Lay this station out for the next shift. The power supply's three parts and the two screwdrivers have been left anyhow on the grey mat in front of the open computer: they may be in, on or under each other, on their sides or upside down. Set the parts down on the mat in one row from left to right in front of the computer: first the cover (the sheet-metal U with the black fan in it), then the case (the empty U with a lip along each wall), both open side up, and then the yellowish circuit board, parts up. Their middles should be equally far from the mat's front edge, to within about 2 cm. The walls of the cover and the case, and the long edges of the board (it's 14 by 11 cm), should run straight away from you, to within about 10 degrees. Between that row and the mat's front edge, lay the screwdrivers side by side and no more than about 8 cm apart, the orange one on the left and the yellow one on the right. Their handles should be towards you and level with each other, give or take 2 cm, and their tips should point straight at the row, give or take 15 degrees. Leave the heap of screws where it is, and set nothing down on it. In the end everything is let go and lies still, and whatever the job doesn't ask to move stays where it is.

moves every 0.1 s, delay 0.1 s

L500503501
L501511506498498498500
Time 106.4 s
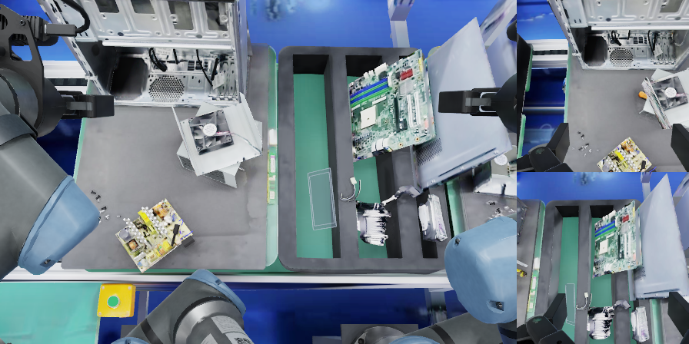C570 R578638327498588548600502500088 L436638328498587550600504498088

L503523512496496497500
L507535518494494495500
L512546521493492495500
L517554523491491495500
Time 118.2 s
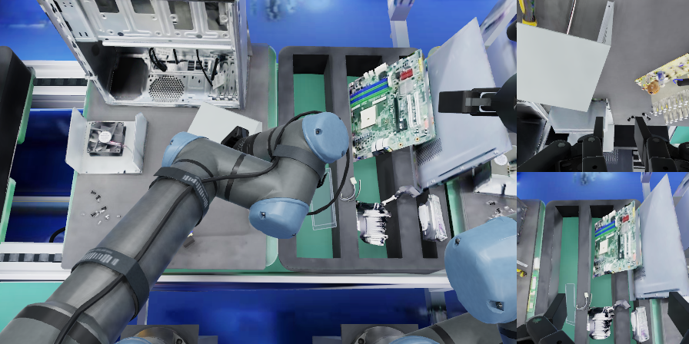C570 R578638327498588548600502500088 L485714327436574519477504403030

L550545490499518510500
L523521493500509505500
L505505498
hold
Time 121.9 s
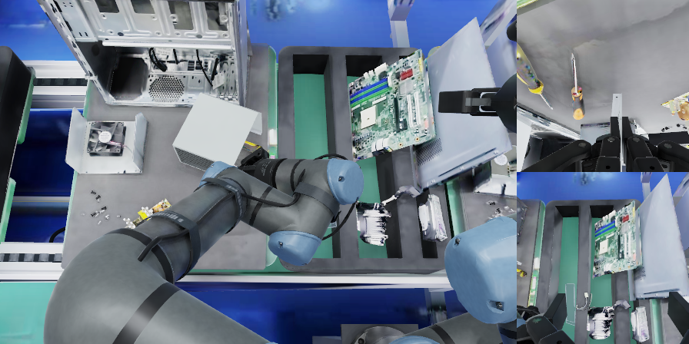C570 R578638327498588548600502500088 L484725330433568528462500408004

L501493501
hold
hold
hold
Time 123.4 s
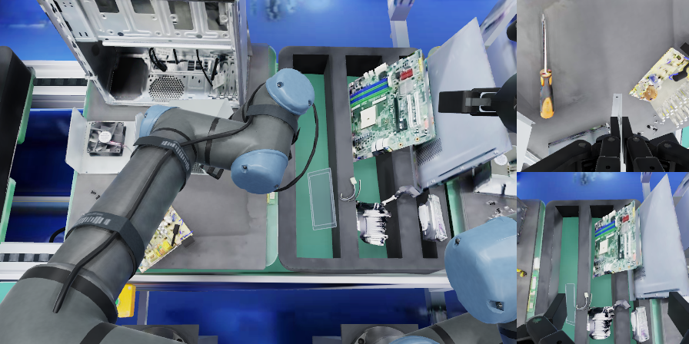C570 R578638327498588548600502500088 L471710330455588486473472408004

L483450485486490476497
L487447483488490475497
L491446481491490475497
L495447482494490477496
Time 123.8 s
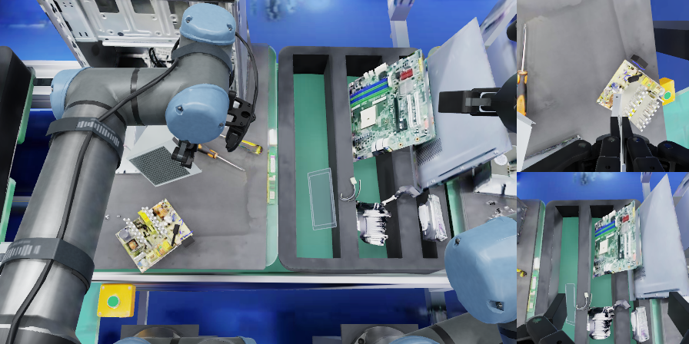C570 R578638327498588548600502500088 L466692324486593467475465410004

L498451484497491480497
L500457487498493483497
L501467490499495487497
L501479494500496492497
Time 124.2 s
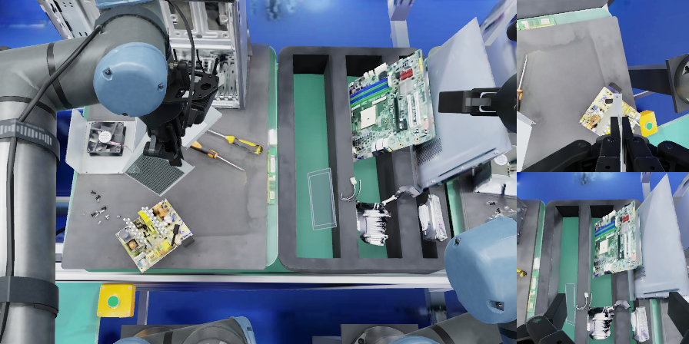C570 R578638327498588548600502500088 L466676319511593464476467409004

L501491498501498497496
L500498500
hold
hold
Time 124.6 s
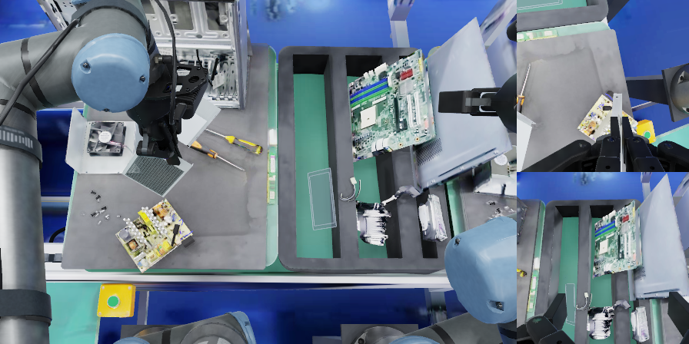C570 R578638327498588548600502500088 L466674318514593465477468408004

hold
L499510504500498496497
L494534514501493486497
L486564527504487473497
L477581535510481464497
L472580536516478464496
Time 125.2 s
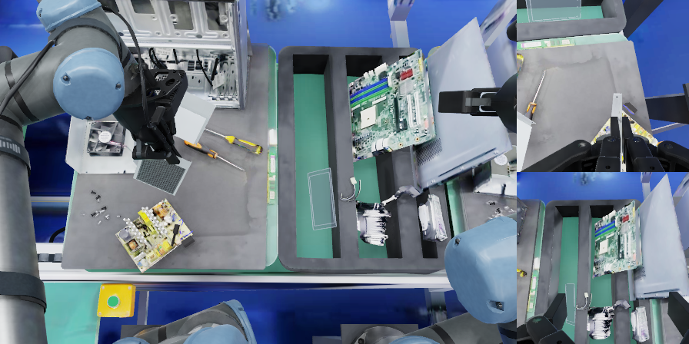C570 R578638327498588548600502500088 L462692326543586473482479404004

L471564530518478470496
L478541520514484481496
L488518509507493491497
L497505503502498498497
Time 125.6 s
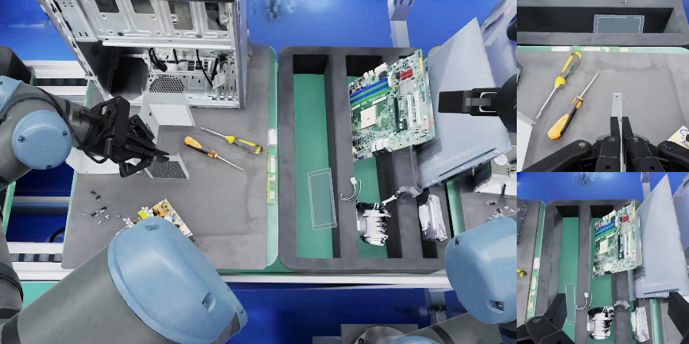C570 R578638327498588548600502500088 L453710334569573500500500400004

hold
hold
hold
hold
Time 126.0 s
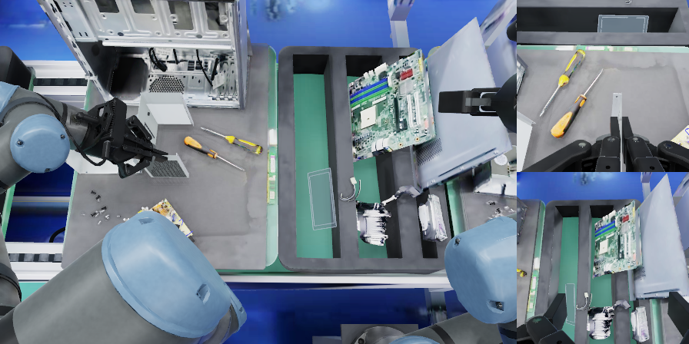C570 R578638327498588548600502500088 L453710334568573500500500400004

L499506500500500502497
L498511500500500504497
L498513500500500505497
L499510500
L500508500
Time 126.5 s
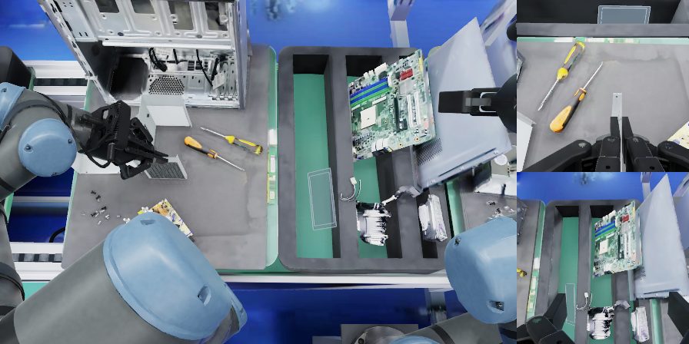C570 R578638327498588548600502500088 L453713334565576500500500400004

L500505500500500500514
L500503500500500500514
L500501500500500500514
hold
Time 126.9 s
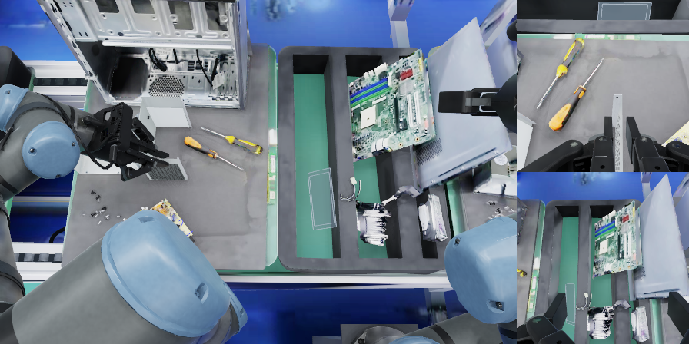C570 R578638327498588548600502500088 L453714334565576500500500400017

L496496499
L492492499
L488487500
L488487501
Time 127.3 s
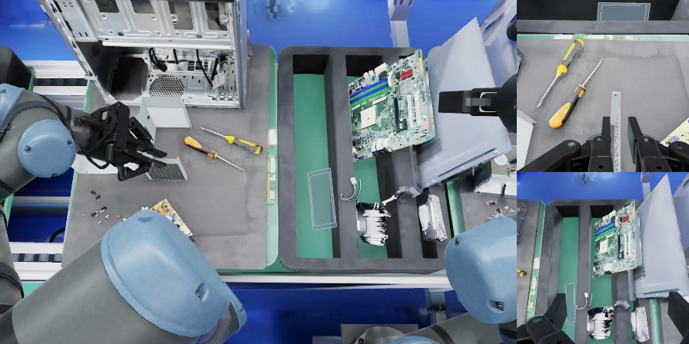C570 R578638327498588548600502500088 L451712334565576500500500400017

L488487501
L491491500
L493492500500500500529
L495494500500500500529
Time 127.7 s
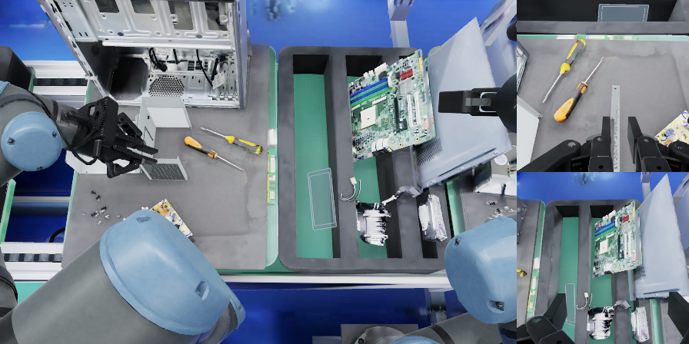C570 R578638327498588548600502500088 L448709334565576500500500400018

L496494500500500500527
L498495500500500500516
L499496500
L499498500
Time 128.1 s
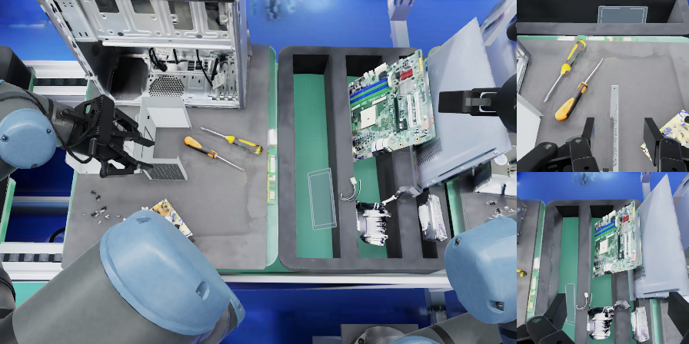C570 R578638327498588548600502500088 L447707334565576500500500400046

hold
hold
L521497506
L563490514
L583487515
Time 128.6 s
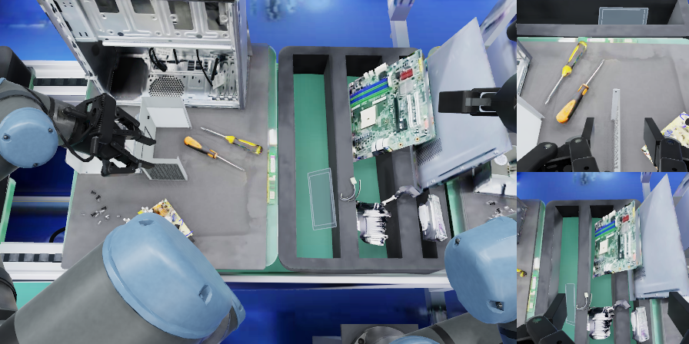C570 R578638327498588548600502500088 L454706336565576500500500400046

L557490508
L518497502
hold
hold
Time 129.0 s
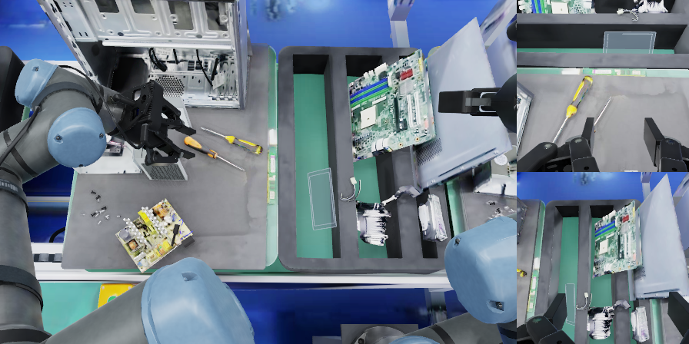C570 R578638327498588548600502500088 L468703339565576500500500400046

hold
L502505500500502502500
L507517502499507508500
L515534506498514517500
L522548513498519525500
L528554521501520530500
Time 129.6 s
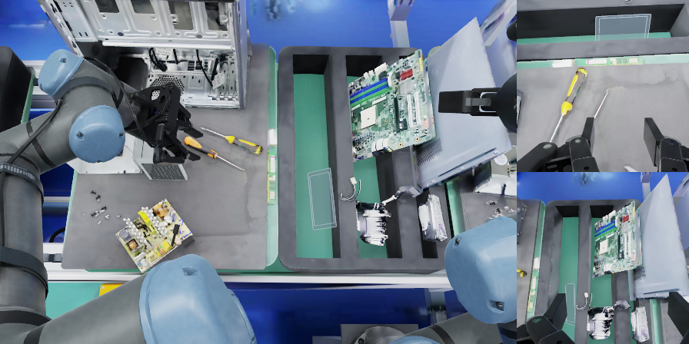C570 R578638327498588548600502500088 L473713341550586490486497401046

L535554528506520532500
L542548532510518531500
L545539531512515527500
L541527525512510520500
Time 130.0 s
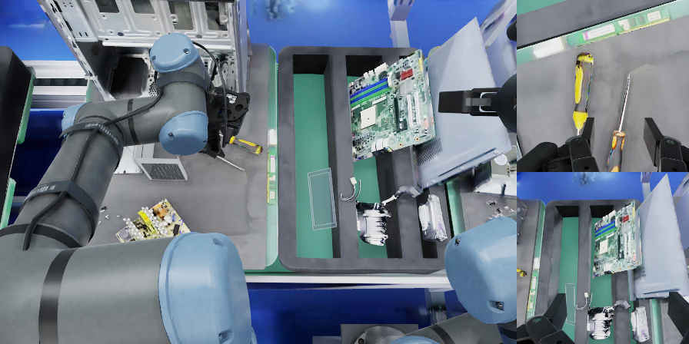C570 R578638327498588548600502500088 L487731351512599492465497406046

L529516516509506512500
L514507507505503505500
L503502502
hold
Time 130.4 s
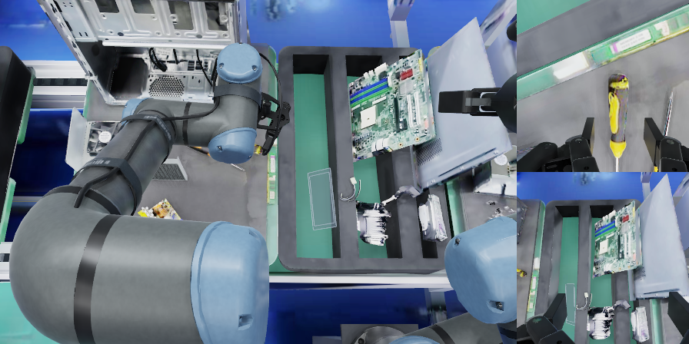C570 R578638327498588548600502500088 L494735355501600500460501408046

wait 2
L500505500
L500511500
L500515499
L500515499
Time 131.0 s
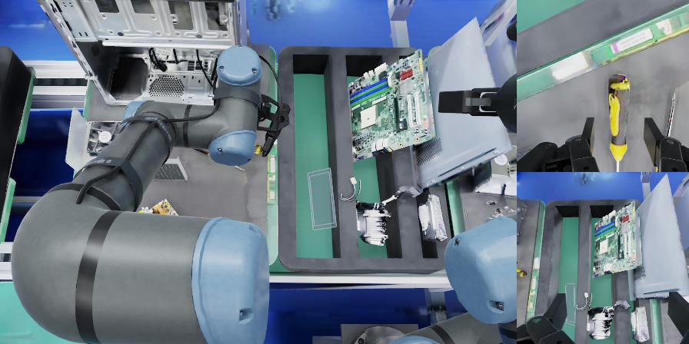C570 R578638327498588548600502500088 L494738355501600500460501408046

L500513499
L501512499499499500500
L500510499499499500484
L500510500500499500484
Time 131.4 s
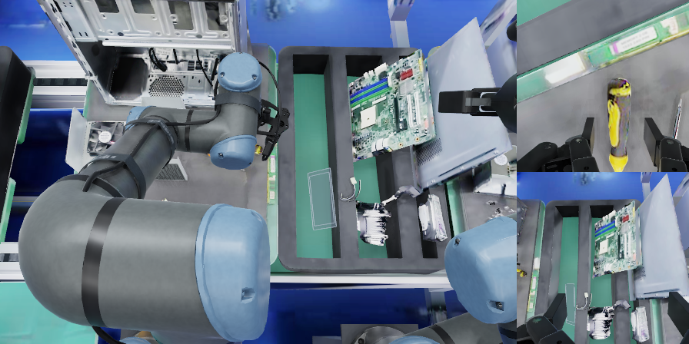C570 R578638327498588548600502500088 L494742355501600500461500408046

L500505501500500500460
L500502499500500500469
L500498499500500500471
L500497500500500500479
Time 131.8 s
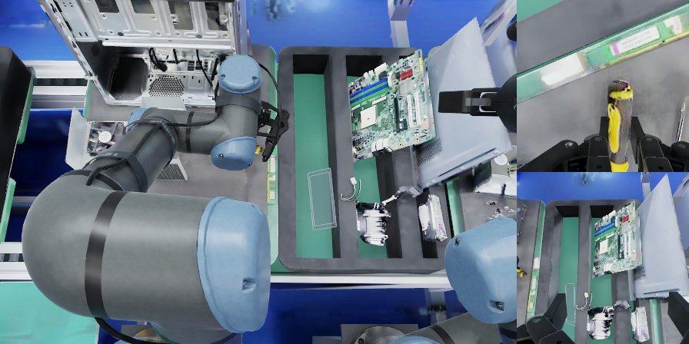C570 R578638327498588548600502500088 L494743355501600500461500408021

L501491501500500500479
L501486501500500500479
L500482501
L500484500
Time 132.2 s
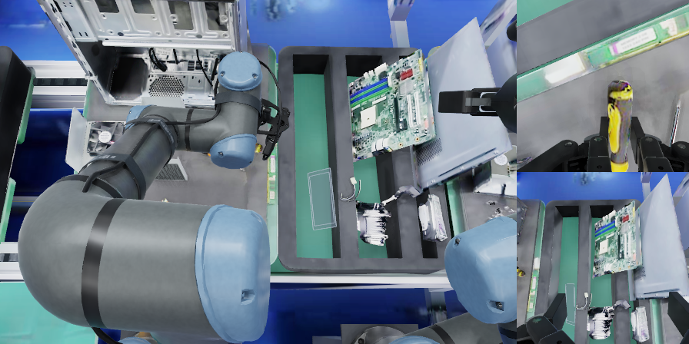C570 R578638327498588548600502500088 L494739355501600500461500408021

L500490500
L500496501
hold
hold
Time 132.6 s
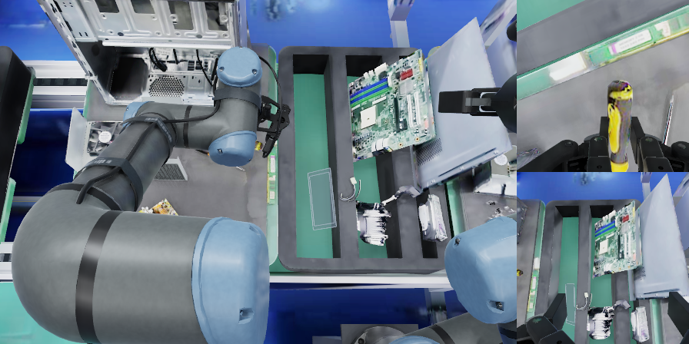C570 R578638327498588548600502500088 L494737355501600500461500408021

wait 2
L500499498500502500490
L501498491500506500490
L501497479500512500490
L502495468500518500490
L502494459500524500490
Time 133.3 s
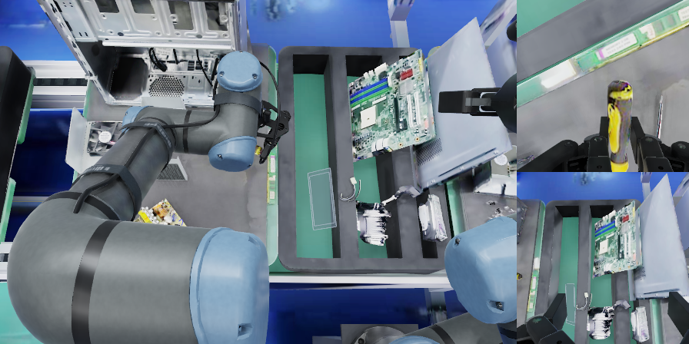C570 R578638327498588548600502500088 L494736349501600500450500414021

L503494453500528500490
L502496447500531500490
L501498443500533500490
L500500441501534500490
